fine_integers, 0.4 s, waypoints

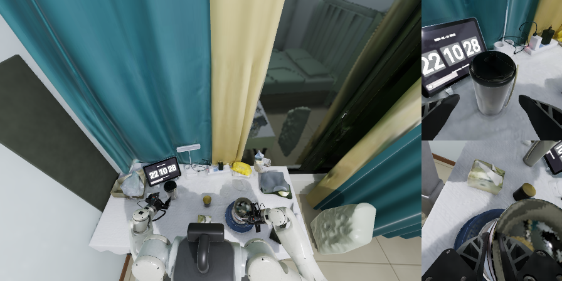R 236 -206 167, 15 60 -78, 94 17 31, 14. L 358 301 165, 79 -21 -58, -28 -96 -3, 82. Camera -79 -28 1219, 66 3 -75, 3 -100 -1
23560,-20642,16651,-16545,-21920,-8784,1436,35758,30076,16454,26780,-4042,13850,8240

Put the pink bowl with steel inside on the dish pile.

23527,-20652,14575,-16522,-21810,-8720,3450,35758,30076,16454,26780,-4042,13850,8240
